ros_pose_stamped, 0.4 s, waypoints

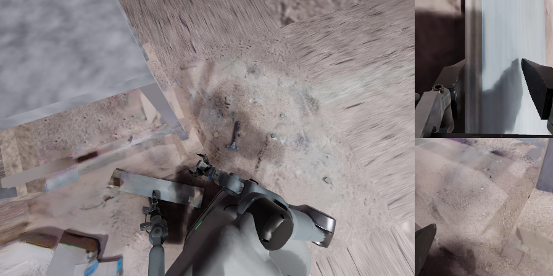R 305 -198 250, 82 14 -56, 15 -99 -2, 101. L 394 159 27, 71 -29 -63, 34 -64 68, 46. Camera 181 -208 1170, 15 -17 -97, -77 -64 -1
right_pose: {position: {x: 0.3053, y: -0.1977, z: 0.2502}, orientation: {x: -0.881, y: -0.064, z: -0.467, w: 0.045}}
right_gripper: {position: 0.1014}
left_pose: {position: {x: 0.3939, y: 0.1587, z: 0.0270}, orientation: {x: 0.850, y: 0.308, z: 0.316, w: 0.288}}
left_gripper: {position: 0.0461}

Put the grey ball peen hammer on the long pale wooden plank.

left_pose: {position: {x: 0.3834, y: 0.1790, z: 0.0338}, orientation: {x: 0.843, y: 0.309, z: 0.321, w: 0.301}}
left_gripper: {position: 0.0458}
